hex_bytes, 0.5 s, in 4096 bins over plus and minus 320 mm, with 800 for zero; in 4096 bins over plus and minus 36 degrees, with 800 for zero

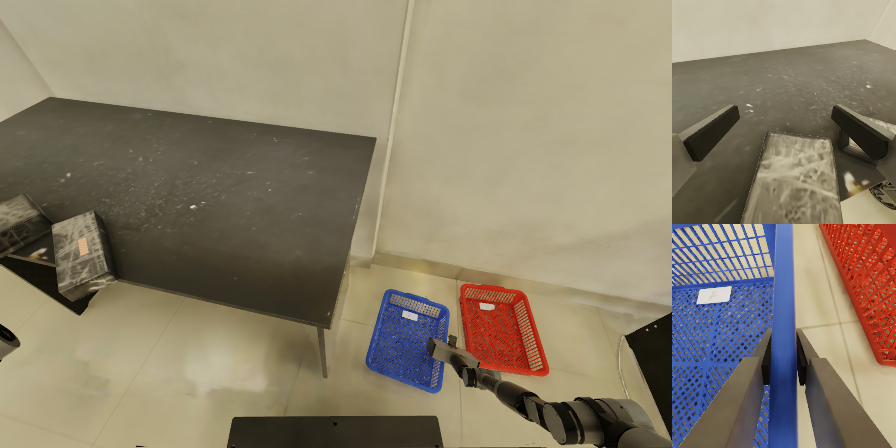R 414 1138 402, 12 79 60, 93 12 -34, 14. L -685 352 440, 44 48 76, 87 1 -50, 82. Base. Camera 1212, 0 75 67, 100 0 0

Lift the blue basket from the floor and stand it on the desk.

8897C080582A7F67F3FFF8028007FF800800800019800800800
